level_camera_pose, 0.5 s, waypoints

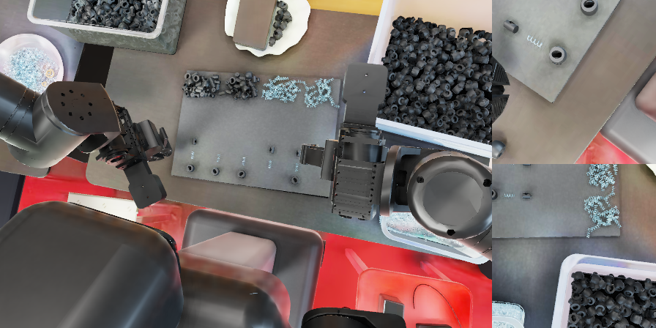R 61 670 80, 2 98 20, 99 1 -13, 94. L -313 801 111, 0 100 0, -91 0 -41, 8. Camera 850, -16 98 10, 99 16 0
R515667270502598520599501487094 L422700278500600500409500459008

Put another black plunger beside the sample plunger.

L440700281499600500401499489000
